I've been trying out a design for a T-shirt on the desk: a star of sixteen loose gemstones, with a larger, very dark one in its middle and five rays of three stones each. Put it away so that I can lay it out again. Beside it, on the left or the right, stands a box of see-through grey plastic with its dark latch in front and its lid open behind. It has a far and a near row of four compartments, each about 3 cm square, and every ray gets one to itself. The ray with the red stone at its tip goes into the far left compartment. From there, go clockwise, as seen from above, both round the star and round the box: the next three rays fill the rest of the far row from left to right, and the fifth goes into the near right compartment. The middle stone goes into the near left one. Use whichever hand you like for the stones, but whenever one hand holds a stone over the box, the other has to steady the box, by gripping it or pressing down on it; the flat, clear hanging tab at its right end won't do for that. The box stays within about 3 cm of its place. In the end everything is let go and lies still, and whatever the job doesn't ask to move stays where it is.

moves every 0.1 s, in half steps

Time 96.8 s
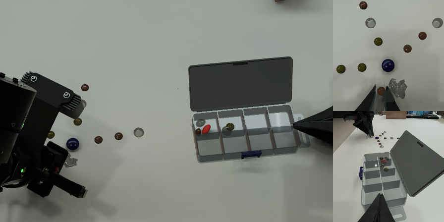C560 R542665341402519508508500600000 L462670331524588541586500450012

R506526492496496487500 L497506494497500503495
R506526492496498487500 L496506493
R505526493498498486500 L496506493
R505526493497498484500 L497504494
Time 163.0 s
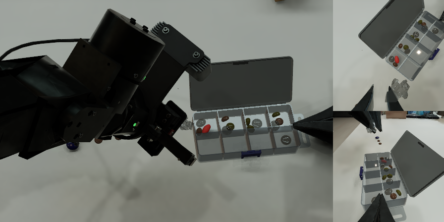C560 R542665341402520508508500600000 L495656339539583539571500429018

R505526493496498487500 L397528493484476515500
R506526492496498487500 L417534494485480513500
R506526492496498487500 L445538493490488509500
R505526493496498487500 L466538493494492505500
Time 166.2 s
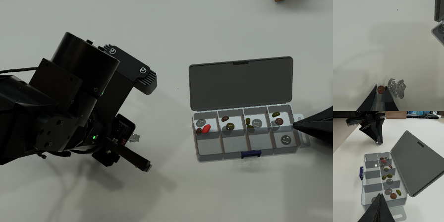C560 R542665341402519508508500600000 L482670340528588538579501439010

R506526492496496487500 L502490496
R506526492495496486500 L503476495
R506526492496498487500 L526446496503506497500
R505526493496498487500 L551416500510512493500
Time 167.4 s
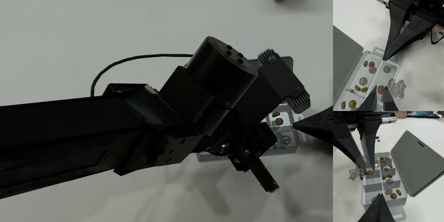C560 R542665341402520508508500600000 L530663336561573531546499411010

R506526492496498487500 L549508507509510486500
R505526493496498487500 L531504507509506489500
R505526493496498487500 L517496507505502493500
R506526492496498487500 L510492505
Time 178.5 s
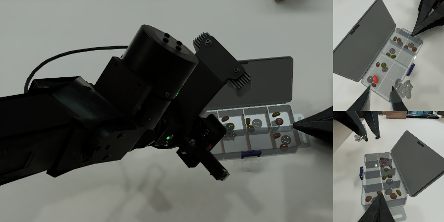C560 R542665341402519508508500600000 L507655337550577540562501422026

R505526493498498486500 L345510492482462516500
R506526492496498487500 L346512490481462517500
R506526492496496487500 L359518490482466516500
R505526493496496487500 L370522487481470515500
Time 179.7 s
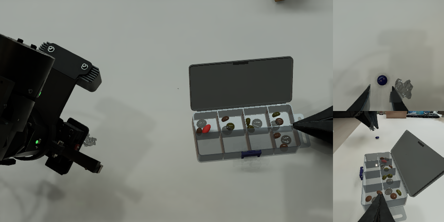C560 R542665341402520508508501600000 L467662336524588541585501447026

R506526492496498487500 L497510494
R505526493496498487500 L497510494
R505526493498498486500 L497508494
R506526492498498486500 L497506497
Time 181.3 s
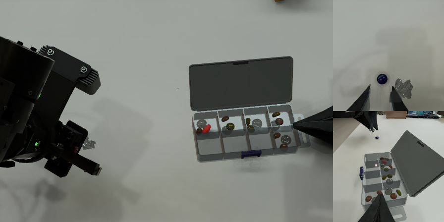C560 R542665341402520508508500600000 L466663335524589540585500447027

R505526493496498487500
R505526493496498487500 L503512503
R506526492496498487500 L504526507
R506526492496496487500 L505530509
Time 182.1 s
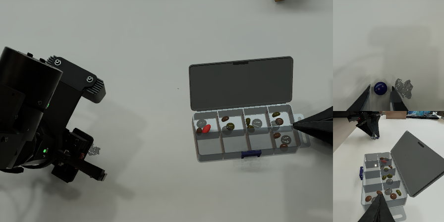C560 R542665341402519508508500600000 L467670336524589540585500447027

R506526492495498486500 L501504501
R506526492495498486500 L499504499499500501484
R505526493496496487500 L499504499499500501484
R505526493496496487500 L499506496497500500490
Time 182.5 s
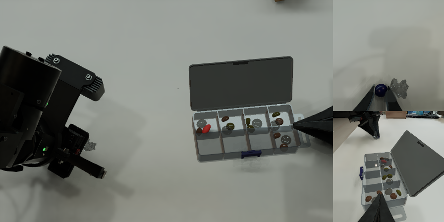C560 R542665341402520508508501600000 L467670337524588541585501448016

R506526492496498487500 L500504494497500500495
R506526492496498487500 L502504496497500500495
R506526492496498487500 L502504496497500500495
R505526493498498486500 L502492496497500500505
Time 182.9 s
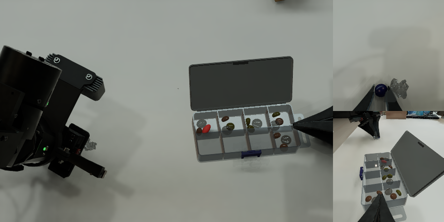C560 R542665341402519508508500600000 L467670337524588540585501448016

R505526493498498486500 L502480496
R506526492495498486500 L520452495499504501500
R506526492495496486500 L537424502
R506526492495496486500 L582420507506510497500
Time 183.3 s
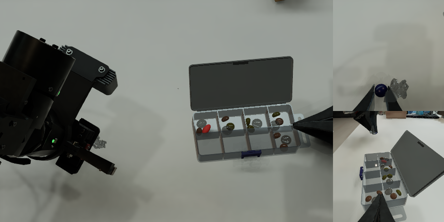C560 R542665341402520508508500600000 L473662336525590537583499444016

R505526493496498487500 L612438505504514499500
R505526493496498487500 L635468500503516500500
R506526492496498487500 L635486500504514502500
R506526492496498487500 L619500503506512500500
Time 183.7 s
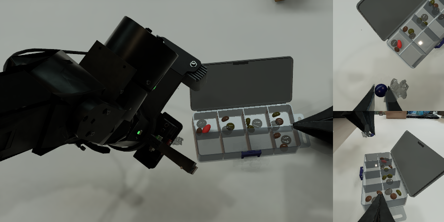C560 R542665341402519508508500600000 L498659334530590533575499434016

R505526493498498486500 L605504506504510499500
R505526493496498487500 L573514510504506499500
R506526492495496486500 L553520511506504497500
R506526492495496486500 L529518514506500497500
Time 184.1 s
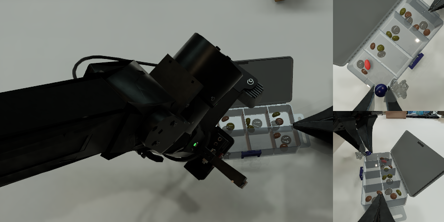C560 R542665341402520508508501600000 L511664333531590530571499429016

R505526490496498487500 L519510515507498496500
R505526493496498487500 L508504512507498499500
R506526492496498487500 L505496509
R506526492496498487500 L504492504
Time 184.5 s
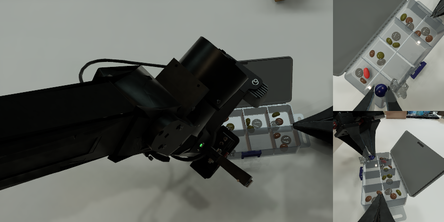C560 R542665341402519508508500600000 L512666335531590532571500430016

R505526493496498487500 L504492504
R505526493496498487500 L504492504
R506526492495498486500 L504492504
R506526492495496486500 L504494504
R506526492495496486500 L503494503
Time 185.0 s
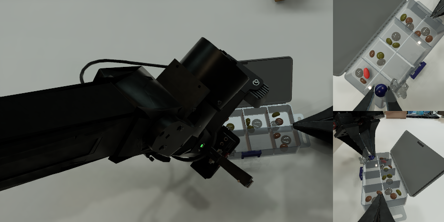C560 R542665341402520508508501600000 L512666335531590532571501430016

R505526493496498487500 L503494503
R506526492496498487500 L501494504
R506526492498498486500 L501496504
R506526492498498486500 L500496503
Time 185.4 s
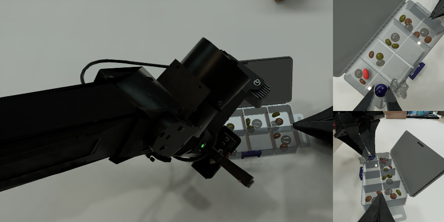C560 R542665341402519508508500600000 L513666335531589533571501430016

R506526492496498487500 L500496503
R505526493495498486500
R505526493495498486500
R506526492495498486500 L500498500500500497514
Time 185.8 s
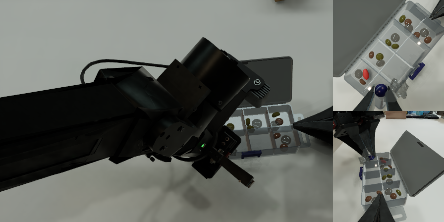C560 R542665341402519508508500600000 L513666335531589533571501430018

R506526492496496487500 L500496500500500497505
R506526492496496487500 L500488500500496500500
R505526493496498487500 L499484499499492501500
R506512492498498486500 L501458499500484500500
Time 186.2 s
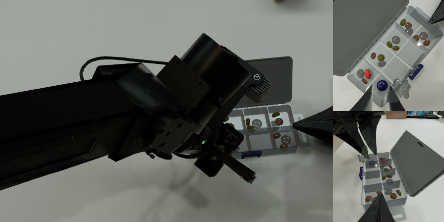C560 R542665341402520508508500600000 L513663335531589534573500432021

R506500492498498486500 L501436499501476499500
R515470492496498487500 L507418496504468499514
R522438491495500494500 L510414493503464500514
R536434495497502503515 L522438488500468500524
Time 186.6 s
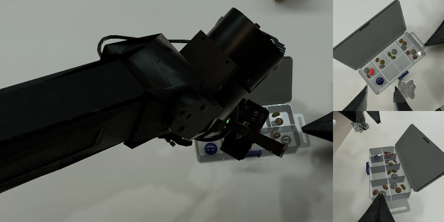C560 R545662339405531504505503600002 L516647335527587542584500446037

R544440498502504511515 L530464486500472500517
R540460496502504511526 L528494486498478504519
R528470499501504513517 L522506486497482505511
R512472505504504513509 L507504493498488504506
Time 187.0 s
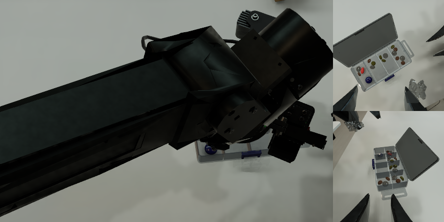C560 R552659338405531504505503600028 L522644333522587544590500456059

R502474509504506513500 L499506499500494503500
R497476511504506510500 L496506501
R495476512502508511500 L497506500
R495476512502508511500 L497504500
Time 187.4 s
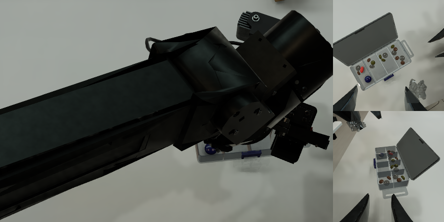C560 R553659337405530503504503600029 L522644333521587544591500458060

R496476514505508512500 L496504501
R496478514504506510500 L497506500
R498482510502504509500 L499506499
R498488504501504504500 L499504499
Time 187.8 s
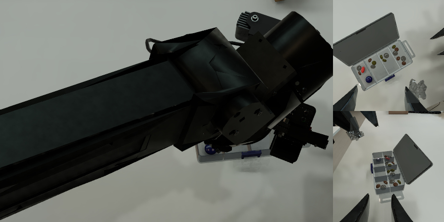C560 R552656339404527506507502600029 L522644333520587545591501458060

R499494501
hold
hold
hold
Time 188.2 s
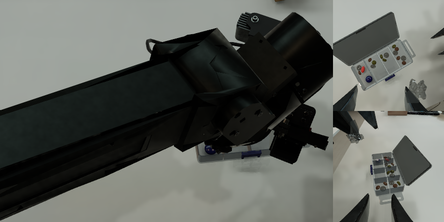C560 R552656339404526507507501600029 L522644333520587545591501458060

hold
hold
hold
hold
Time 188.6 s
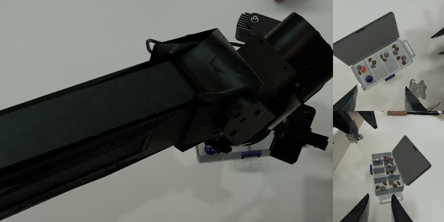C560 R552656339404526507507501600029 L522644333520587545591501458060

hold
hold
hold
hold
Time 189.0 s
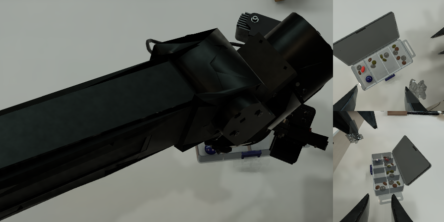C560 R552656339404526507507501600029 L522644333520587545591501458060

hold
hold
hold
hold
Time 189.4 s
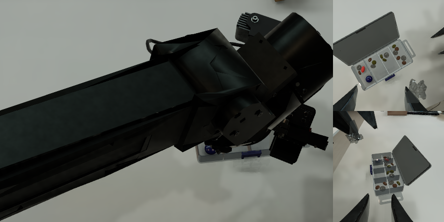C560 R552656339404526507507501600029 L522644333520587545591501458060

done
